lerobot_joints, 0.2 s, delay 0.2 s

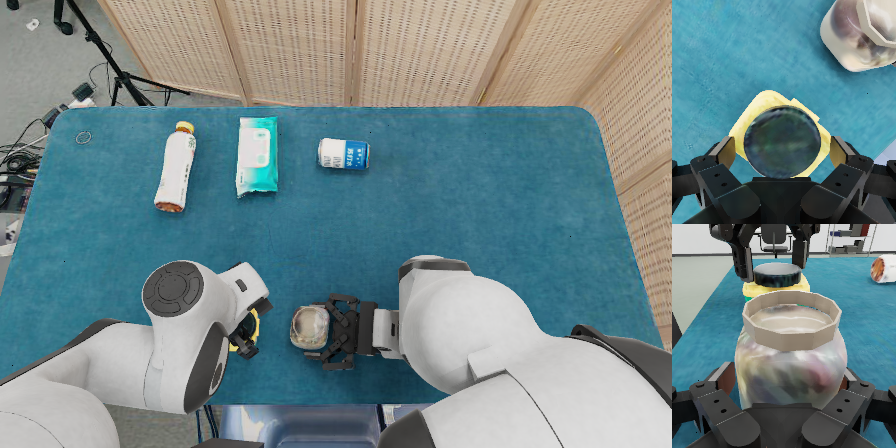R joints 36 30 -16 -147 111 106 141, 327 64 30, 1 93 -37, 100 -1 0, 85. L joints 7 -9 -18 -170 -9 161 0, 318 203 83, 0 0 -100, -73 -68 0, 85. Camera 234 5 876, 36 3 -93, 8 -100 0
{"right_j1.pos": 36.1, "right_j2.pos": 30.4, "right_j3.pos": -15.7, "right_j4.pos": -146.9, "right_j5.pos": 111.2, "right_j6.pos": 106.0, "right_j7.pos": 141.3, "right_grip.pos": 100, "left_j1.pos": 6.9, "left_j2.pos": -9.1, "left_j3.pos": -18.1, "left_j4.pos": -170.0, "left_j5.pos": -8.6, "left_j6.pos": 160.9, "left_j7.pos": -0.3, "left_grip.pos": 100}

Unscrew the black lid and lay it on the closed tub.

{"right_j1.pos": 34.3, "right_j2.pos": 29.2, "right_j3.pos": -19.2, "right_j4.pos": -148.7, "right_j5.pos": 105.9, "right_j6.pos": 104.0, "right_j7.pos": 141.5, "right_grip.pos": 100, "left_j1.pos": 6.0, "left_j2.pos": -13.4, "left_j3.pos": -17.7, "left_j4.pos": -169.9, "left_j5.pos": -10.2, "left_j6.pos": 156.7, "left_j7.pos": 0.7, "left_grip.pos": 100}
